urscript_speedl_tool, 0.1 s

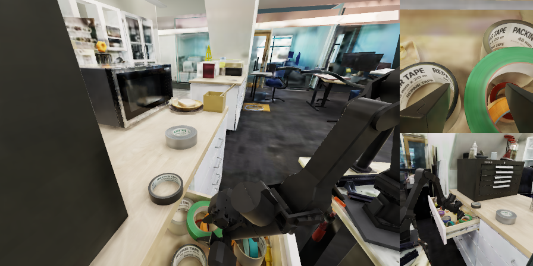R 14 401 233, -76 61 22, 29 1 96, 47. Camera 334, 0 45 89, 100 -1 0

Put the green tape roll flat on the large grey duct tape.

speedl(in_tool([-0.007, -0.001, 0.015, 0.00, 0.00, 0.00]), a=5)
rq_move(113)
